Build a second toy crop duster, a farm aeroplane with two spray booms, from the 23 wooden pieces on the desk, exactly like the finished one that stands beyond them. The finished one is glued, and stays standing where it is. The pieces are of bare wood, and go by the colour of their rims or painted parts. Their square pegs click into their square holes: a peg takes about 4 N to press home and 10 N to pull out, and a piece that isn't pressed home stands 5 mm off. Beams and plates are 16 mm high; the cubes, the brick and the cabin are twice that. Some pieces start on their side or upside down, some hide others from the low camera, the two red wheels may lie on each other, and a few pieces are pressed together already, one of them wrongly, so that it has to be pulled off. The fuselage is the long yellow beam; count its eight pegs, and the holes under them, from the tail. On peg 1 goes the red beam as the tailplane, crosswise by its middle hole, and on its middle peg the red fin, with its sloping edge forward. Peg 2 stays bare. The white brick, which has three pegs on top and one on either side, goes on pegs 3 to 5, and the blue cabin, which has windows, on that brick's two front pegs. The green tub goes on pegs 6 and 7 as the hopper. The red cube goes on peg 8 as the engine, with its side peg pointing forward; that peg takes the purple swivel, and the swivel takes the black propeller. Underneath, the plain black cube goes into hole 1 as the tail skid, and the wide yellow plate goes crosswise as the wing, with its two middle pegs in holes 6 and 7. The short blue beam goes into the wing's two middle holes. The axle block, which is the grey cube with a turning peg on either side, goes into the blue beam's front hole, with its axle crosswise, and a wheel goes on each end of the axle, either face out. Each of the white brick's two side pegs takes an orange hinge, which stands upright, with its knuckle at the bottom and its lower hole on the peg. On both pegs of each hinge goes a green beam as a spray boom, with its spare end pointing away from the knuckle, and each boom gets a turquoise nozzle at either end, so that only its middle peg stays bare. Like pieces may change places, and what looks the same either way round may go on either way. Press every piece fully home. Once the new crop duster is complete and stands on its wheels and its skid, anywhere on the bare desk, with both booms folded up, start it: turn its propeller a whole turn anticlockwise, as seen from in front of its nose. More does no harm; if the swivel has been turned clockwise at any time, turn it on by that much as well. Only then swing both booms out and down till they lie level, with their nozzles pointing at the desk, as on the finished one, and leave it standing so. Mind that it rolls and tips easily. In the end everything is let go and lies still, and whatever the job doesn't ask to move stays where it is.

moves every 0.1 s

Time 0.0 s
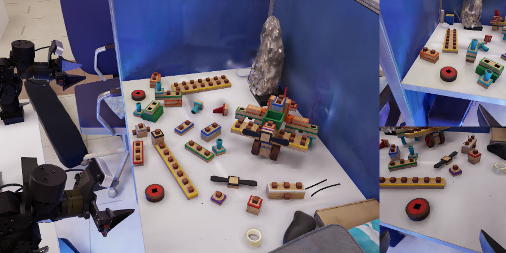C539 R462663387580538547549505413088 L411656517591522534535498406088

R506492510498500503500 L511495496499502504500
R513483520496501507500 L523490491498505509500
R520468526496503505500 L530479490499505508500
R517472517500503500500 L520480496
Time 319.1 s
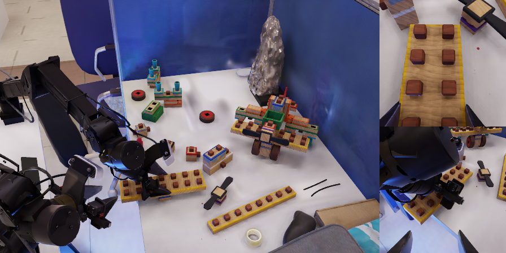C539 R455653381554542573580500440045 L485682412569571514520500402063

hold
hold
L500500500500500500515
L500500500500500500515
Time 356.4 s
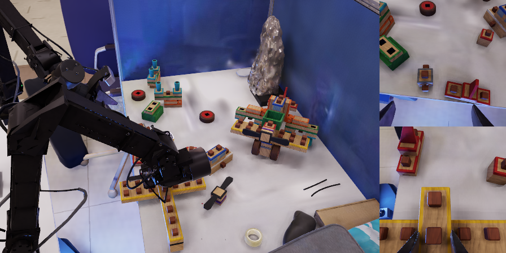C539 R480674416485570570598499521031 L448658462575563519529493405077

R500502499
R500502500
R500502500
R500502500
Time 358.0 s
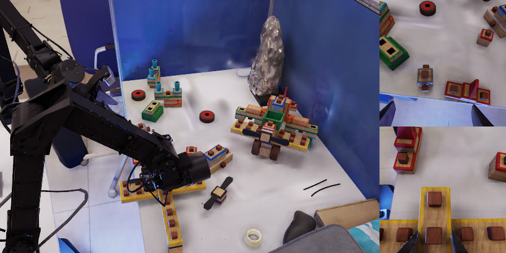C539 R480677416486569570598500520031 L448658462575563519529493405077

R495517492493500502490
R495518492493500502490
R496516492493500502490
R496515493493500502490
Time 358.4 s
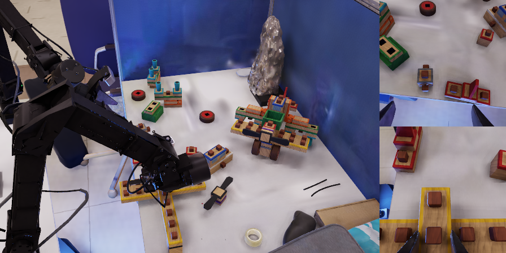C539 R480678416485570570598500520031 L448658462575563519529493405077

R497509495495500501490
R499504497497500500490
R499502499498500499490
R500500500499500499490
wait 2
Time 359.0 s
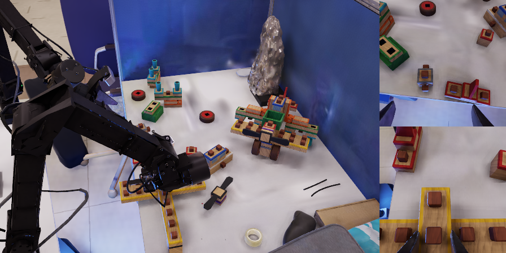C539 R480678416486570570598500520031 L448658462575563519529493405077

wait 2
R500501499499500500514
R500501499499500500507
R500500499500500500506
hold
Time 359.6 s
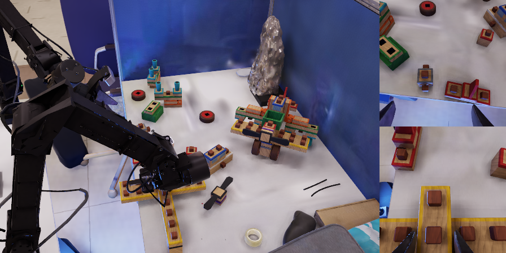C539 R480678416486571569598500520038 L448658462575563519529493405077

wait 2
R500492495
R502486490
R505473480
R505465474
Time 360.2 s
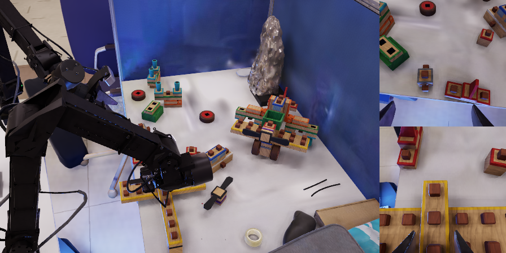C539 R482672411486571569598500519038 L448658462575563519529493405077

R501475481
R497490493
R497500500
hold
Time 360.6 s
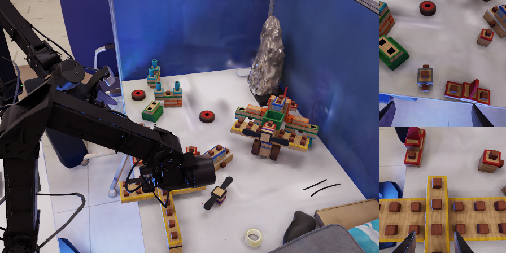C539 R482668407486570570598500520038 L448658462575563519529493405077

hold
hold
R492494513500501500505 L498489507
R485489524500502500505 L496479515
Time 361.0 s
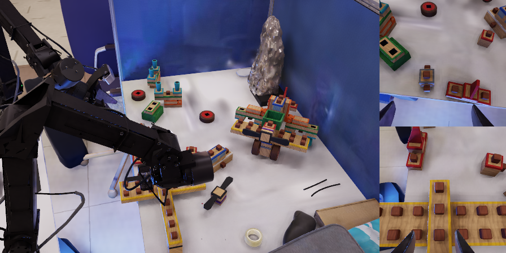C539 R480666410485570570598500520041 L447655464576563519530493405077

R483485530 L495473518500499500500
R485491529499504500500 L494473517
R484497529498505500500 L493475517
R484499530499505499500 L494475517500500501500
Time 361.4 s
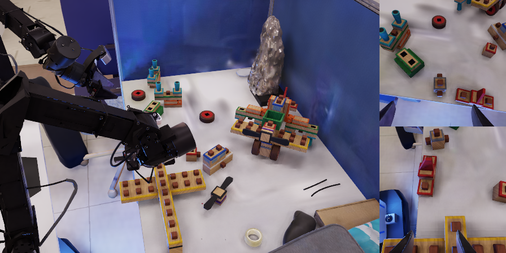C539 R472663422486570570598501519043 L445645471576562520532492405077

R486501531499505499507 L496485510
R487504531499506499507 L498496503
R489505528499505499500 L499502499
R495503519500505498500
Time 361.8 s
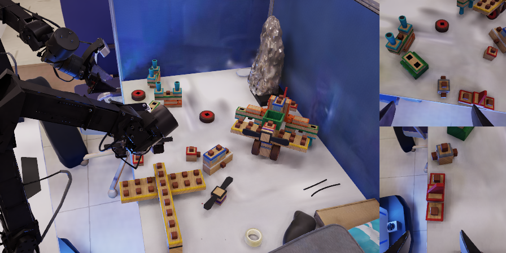C539 R465665433487570570599502517049 L445642473576562520532492406077

R499506514500504498505
R499510511500504498505
R499511511500503498500
R500511509500503498500
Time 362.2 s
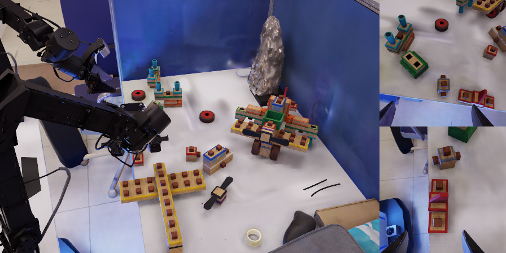C539 R463667437488570570599502515053 L445642473575562520531492405077

R502508508500503498500
R502507507500502498500
R502506506500502498500
R502506505499502498500
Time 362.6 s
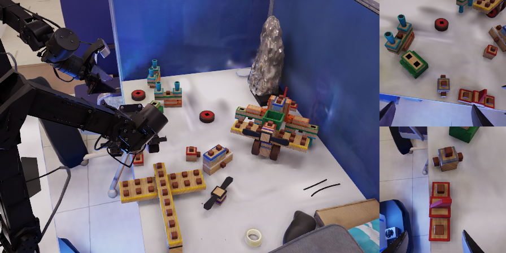C539 R461670439489570570599501514053 L445642473575563520531492405077

R502506505499503498500
R502506505500502498500
R503504503
R505502502
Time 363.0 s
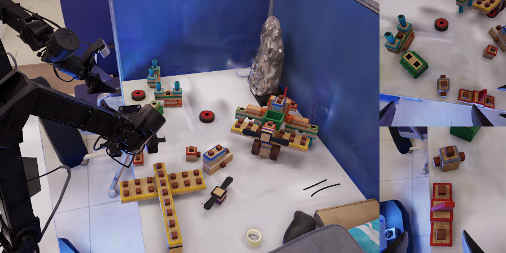C539 R461672441489571570599501514053 L445642473575563520531492405077

R505500501
R504500501
R504500501
R505500501
R504500500
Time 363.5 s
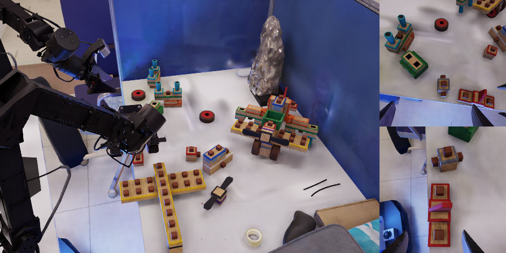C539 R461672441491571570599500513053 L445642473575563520531492405077

R502500500
hold
hold
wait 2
R499509507
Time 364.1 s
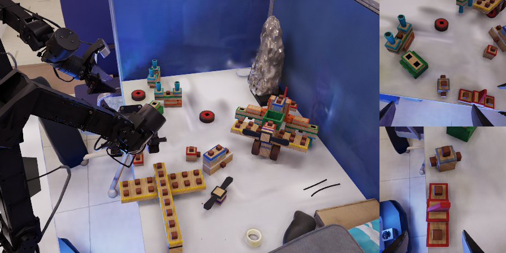C539 R462672441492571570599500512053 L445642473575563520531492405077

R499515513
R498516513
R500512512
R500510511
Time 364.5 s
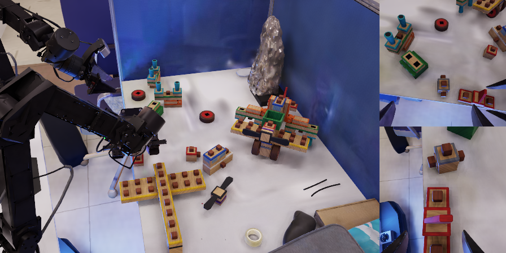C539 R461678445491571570599500512053 L445642473575563520531492405077

R500509509
R500505508
R500504508501501499500
R500504508
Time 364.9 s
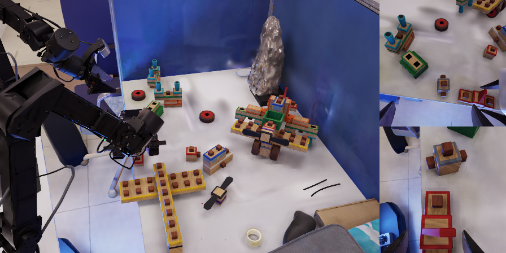C539 R461681448492571570599500512053 L445642473575563520531492405077

R501505507
R500507505
R500504504
R500501503500500500492
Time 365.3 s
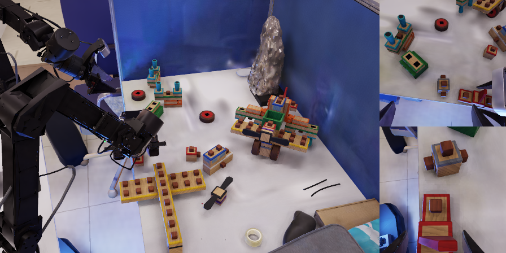C539 R461683449492571570599500511053 L445642473575563520531492405077

R500500502500500500492
R500499502500500500495
hold
hold
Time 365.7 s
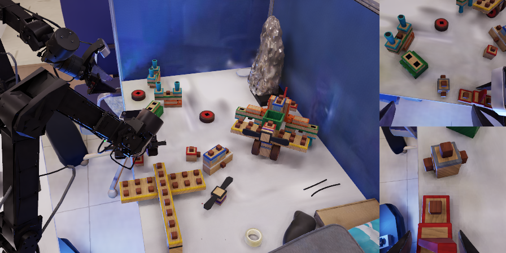C539 R461682450492571570599500511046 L445642473575563520531492405077

hold
R500500500500500500460
R500501500500500500460
R500501500500500500468
